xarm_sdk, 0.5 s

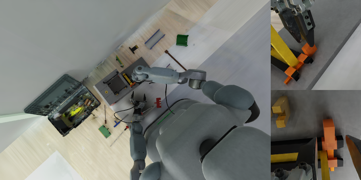R 398 -28 47, 0 17 -99, -100 8 1, 31. L 309 9 90, 65 -71 -28, -75 -54 -38, 101. Camera 294 68 1283, 4 -4 -100, -68 -74 0
right.set_servo_cartesian([397.8, -28.1, 47.5, 179.2, 9.5, -95.0])
right.set_gripper_position(262)
left.set_servo_cartesian([309.3, 8.9, 90.3, -126.4, -61.9, -104.5])
left.set_gripper_position(850)

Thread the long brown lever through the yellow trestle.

right.set_servo_cartesian([342.9, -65.4, 97.3, 175.3, 15.0, -104.8])
right.set_gripper_position(272)
left.set_servo_cartesian([309.3, 8.8, 90.3, -126.4, -61.9, -104.4])
